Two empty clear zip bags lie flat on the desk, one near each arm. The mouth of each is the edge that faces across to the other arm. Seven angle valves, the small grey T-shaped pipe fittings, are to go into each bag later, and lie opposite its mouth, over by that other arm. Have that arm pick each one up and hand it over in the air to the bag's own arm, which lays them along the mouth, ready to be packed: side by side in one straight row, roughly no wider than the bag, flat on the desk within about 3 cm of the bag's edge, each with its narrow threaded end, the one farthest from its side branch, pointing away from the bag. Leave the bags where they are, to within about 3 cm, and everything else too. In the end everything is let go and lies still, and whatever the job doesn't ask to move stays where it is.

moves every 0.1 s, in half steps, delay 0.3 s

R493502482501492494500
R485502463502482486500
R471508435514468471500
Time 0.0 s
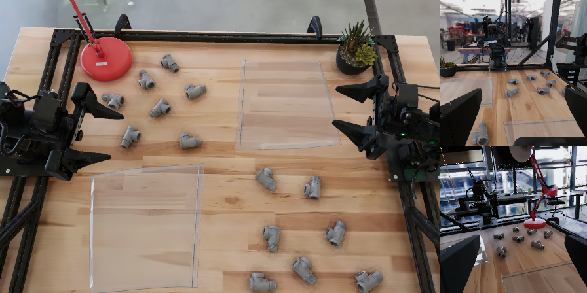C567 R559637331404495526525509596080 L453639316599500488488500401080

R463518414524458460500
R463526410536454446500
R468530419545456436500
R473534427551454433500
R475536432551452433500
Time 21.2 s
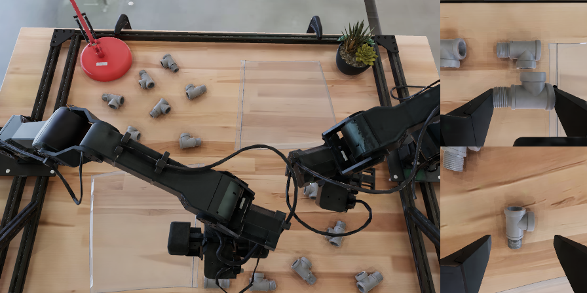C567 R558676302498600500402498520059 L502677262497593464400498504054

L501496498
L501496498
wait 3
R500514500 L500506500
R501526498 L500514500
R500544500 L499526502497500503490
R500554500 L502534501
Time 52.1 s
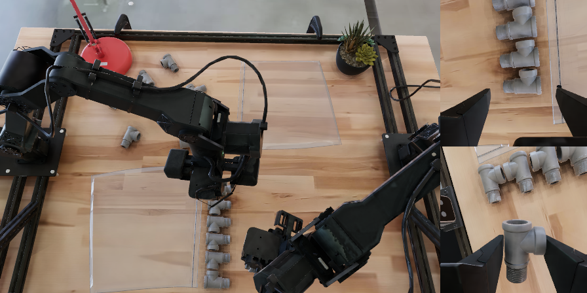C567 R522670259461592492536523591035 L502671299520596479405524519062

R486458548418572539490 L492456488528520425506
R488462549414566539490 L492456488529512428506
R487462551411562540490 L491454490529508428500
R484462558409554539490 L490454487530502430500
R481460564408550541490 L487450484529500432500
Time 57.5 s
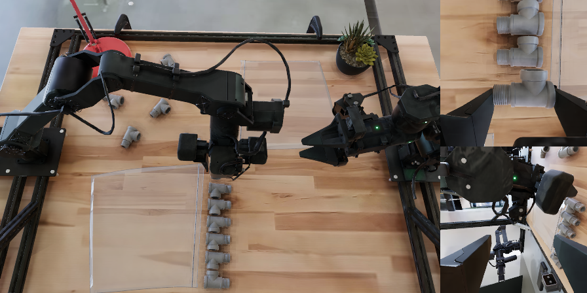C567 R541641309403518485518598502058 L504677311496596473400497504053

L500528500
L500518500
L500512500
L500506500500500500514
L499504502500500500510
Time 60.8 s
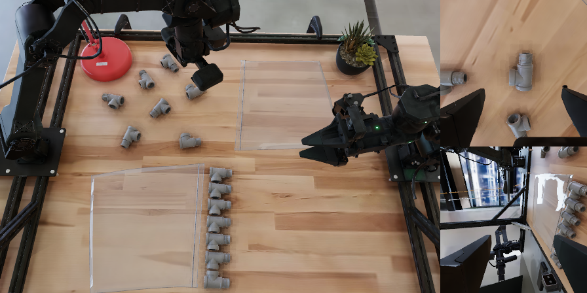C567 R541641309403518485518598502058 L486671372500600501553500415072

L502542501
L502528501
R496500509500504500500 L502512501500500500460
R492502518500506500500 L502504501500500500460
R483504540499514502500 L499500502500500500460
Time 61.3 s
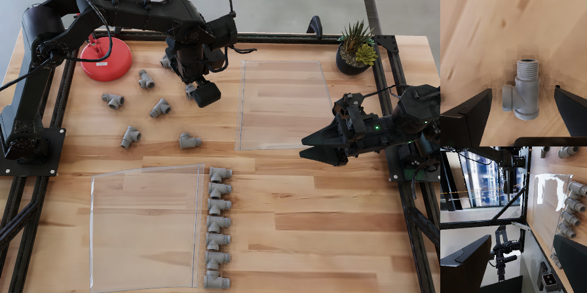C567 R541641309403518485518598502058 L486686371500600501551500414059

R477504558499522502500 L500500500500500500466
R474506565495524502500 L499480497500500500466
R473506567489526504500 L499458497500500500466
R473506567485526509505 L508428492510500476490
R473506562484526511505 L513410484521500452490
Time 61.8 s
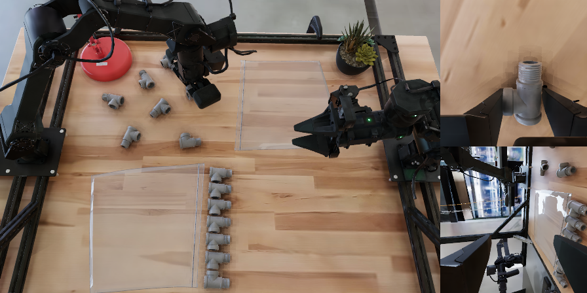C567 R538642318402517496517599500058 L486686371500600501551500414035

R471506564484524511507 L519416480532498427490
R469506563483522510500 L519426480534496415490
R465502561484520513506 L520438478533498408490
R462504558486520513500 L524438475530500406490
R454504552489516510506 L525438472528502405490
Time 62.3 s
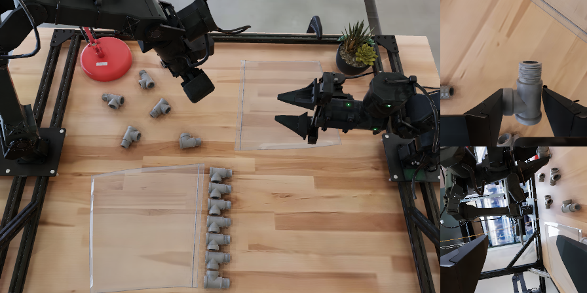C567 R531644335402511517508599485065 L488669368536592516550496414035

R448502550492514508500 L525436467526504404490
R447502536494508504500 L529440467520508417490
R449500524 L537444466515510430490
R462500512 L536466476509508458490
R476500505 L532478486505506478490
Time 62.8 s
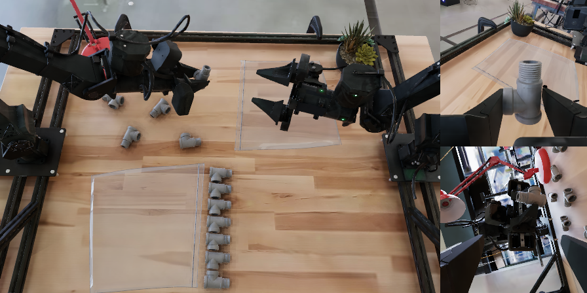C567 R521645347404505529498597475072 L493656361587539532541481411035

R488502502 L519492495501502494490
R496500500 L505498498
L500500500
hold
hold
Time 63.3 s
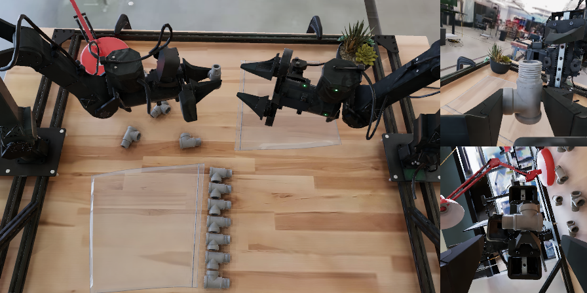C567 R513645350405505530496596474073 L500648356596505528529476407035

hold
R481502503
R464502508
R444502515498498499500
R433502519
R447502516
R467500510
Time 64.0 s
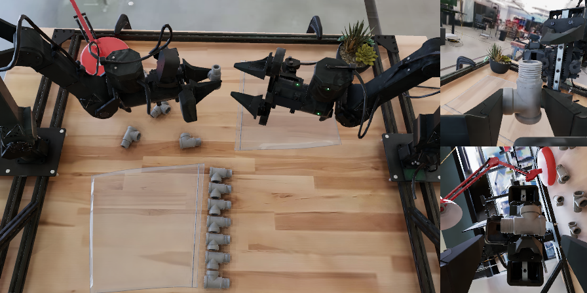C567 R508645351405505530497596474073 L500648356596505528529476407035

R485500504500500500460
R493500501500500500460
R499500502500500500460
R499498502500500500460
R498498499500500500460 L501500498500500500525
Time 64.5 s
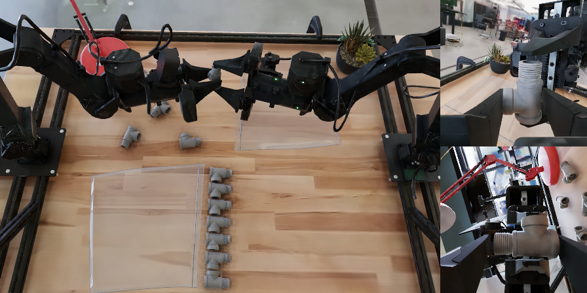C567 R499646354405506530497596473061 L500648356596505528529476407035

R500500500500500500460 L500500500499500502525
R517502501 L483502493500502500522
R535504500500502500490 L467502486500502500505
R539520526506514481490 L445514466498504521500
R536536553513528460490 L434524450495508541500
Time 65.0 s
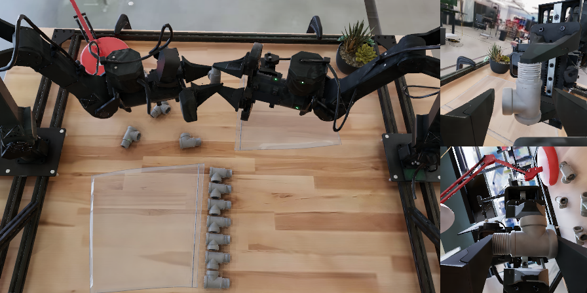C567 R499647354405506529498596473053 L500648356596505528529476407056

R521540561521530437490 L439536445494512565500
R509540556522526423490 L450534450494514576500
R501532548524518414490 L457532453493516582500
R500532546523514412490 L461532455494518585500
R499532543520506408490 L462536456496520585500
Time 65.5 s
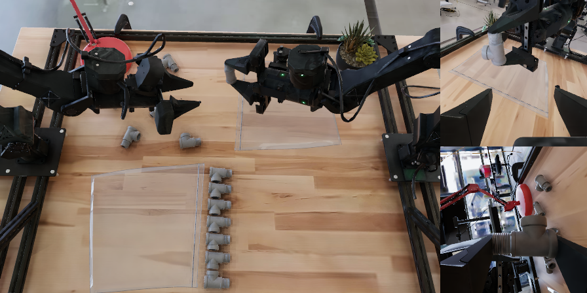C567 R506653363417531546525595480053 L487652347591536521529482406059

R500536539515502404490 L462540456496522585500
R500540539511496404490 L464546456495522583500
R498540540508490405490 L464548456496524581500
R498548536504488421490 L469558461498522566500
R497550533502490435490 L476562466499520554500
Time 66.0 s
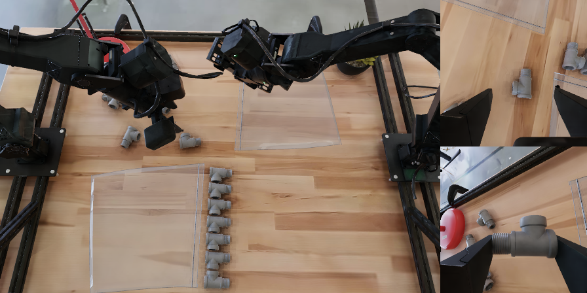C567 R506661373457569559581558491053 L479660336551586507522495403059

R498544521501494463490 L487552479498510530500
R498534510500498485490 L493538491499504513500
R497518503 L498520499
R497504503 L500506500
hold
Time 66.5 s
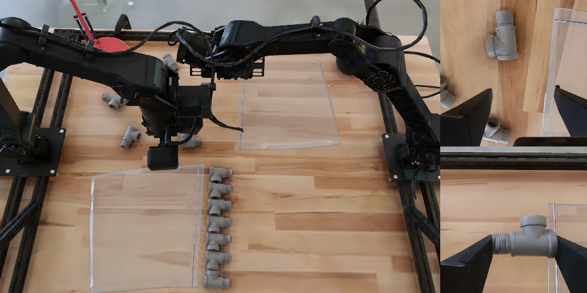C567 R506674381501580559600499500053 L473674327501600500506500400059

hold
hold
hold
R503500514500502500490 L512498507500498500500
R505498528500506500490 L527498514501496498500
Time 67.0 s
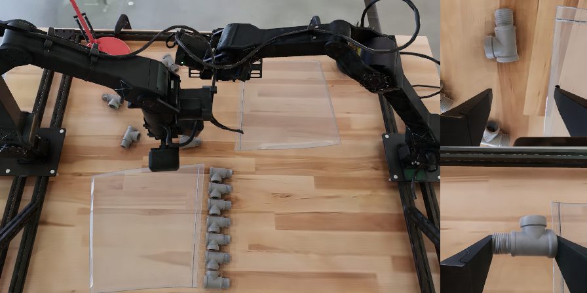C567 R505675381501580559600498500053 L473676327500600500506500400059

R507506549502510501490 L549506528501490498500
R509514560504512502490 L562516538500486500500
R506530546504508502490 L546538529500490500500
R502542525 L520556513
R499542508500502500490 L504548500
R500536504 L502530501
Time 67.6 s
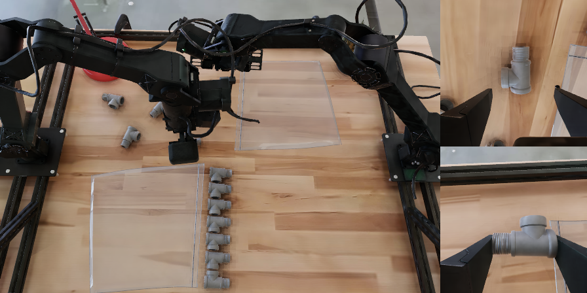C567 R506676389504580560600499494053 L482677332501600500512500401059

R499524502 L500512500500500500460
R499514502 L498506499500500500460
R500506500500500500514 L500502500500500500460
R500504500500500500510 L498500499500500500466
R502482496500498500509 L499482502500500500466
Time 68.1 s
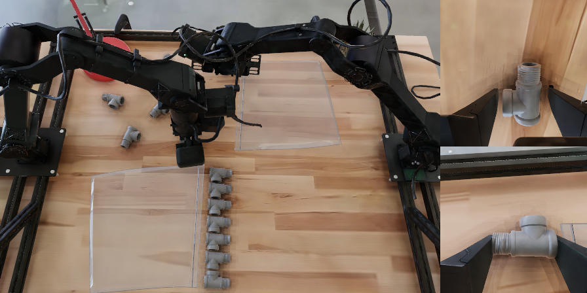C567 R507685393505579561600499492053 L484686334500600500514500401041

R505460493 L499464502500498500466
R517430470501500522500 L510432513502496479490
R528412449503500545500 L513412525502494460490
R534420436503498573500 L519418532505494437490
R536434437502496592500 L521432533507496423490
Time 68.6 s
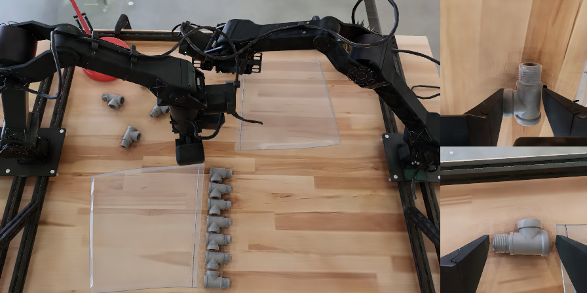C567 R508680392503579561600502492062 L484682334502600501514500401035

R538448438499492600505 L521444531510496415490
R537450435496486601505 L522444535513496414490
R536454433495476598506 L522448535516496413490
R534454430493470597500 L522448535517498414490
R526450420492460590505 L525448539519498415490
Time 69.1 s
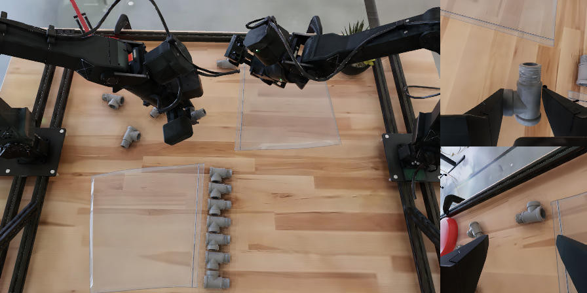C567 R515663378456566561581559494064 L488665341552585506518497402035

R522450409492454584500 L526448540521496415490
R477456416495456557500 L530454541519496430490
R440464431497464532500 L534456538516496442490
R435482463500480511500 L534466528511498465490
R454494487498492504500 L530480515505500483490
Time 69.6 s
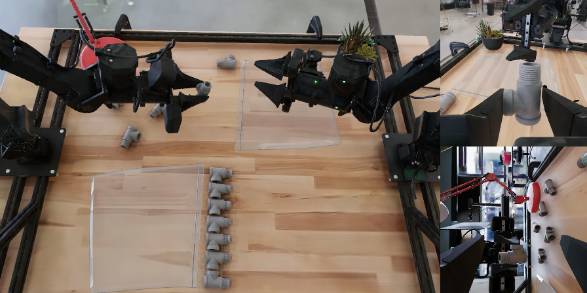C567 R522650358406506535506600500072 L495652352596520519519499402035

R477496499 L517494505
R494502499 L506498502
hold
hold
hold
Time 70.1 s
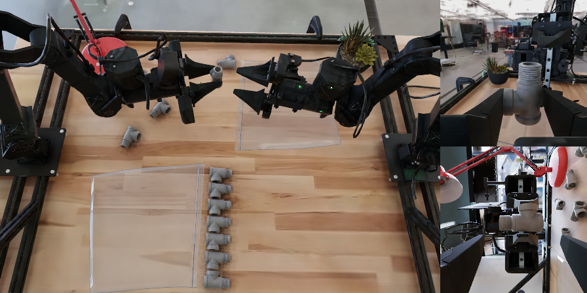C567 R511647351403498522498600499072 L501647357598497520520501402035

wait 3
R485498504
R472496510
R454494515502502501500
R445498516
R457496514
R473498508
R488500503500500500460
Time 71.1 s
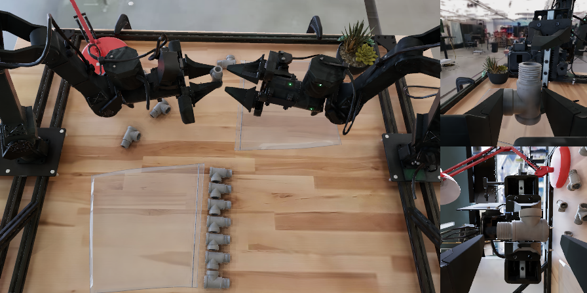C567 R504647353403498523498600499072 L501648357598497520520501402035

R496500500500500500460
R498498499500500500460
R499498502500500500460
R500498500500500500460 L500500500500500500525
R500500500500500500460 L500500500500500500525
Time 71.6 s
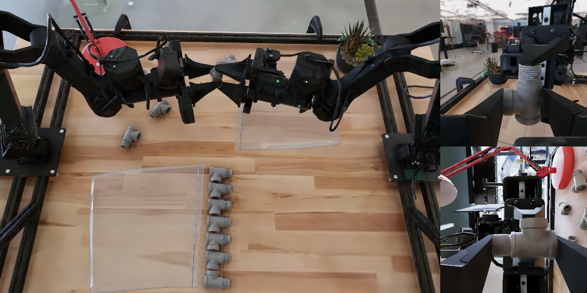C567 R499647355403498523498600499053 L501647357598497520520501402035

R519506502500502500490 L480500496500498500522
R540508504500504500490 L460508492499498502505
R541528535501518472490 L431520492485492520500
R532544566502532444490 L414530493473486536500
R517552573503536416490 L413542495461476555500
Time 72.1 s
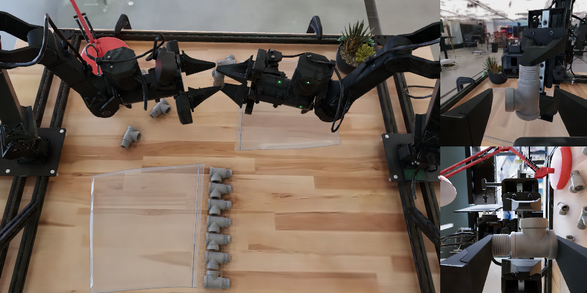C567 R501647354403499523499600499053 L500647356598497520520500402058

R507544564504532406490 L423542497454472565500
R500538555502524399490 L431542499455466570500
R501542553501518396490 L434544498457464571500
R498544549497508394490 L437550499463462571500
R499546548496502394490 L436556501466460570500
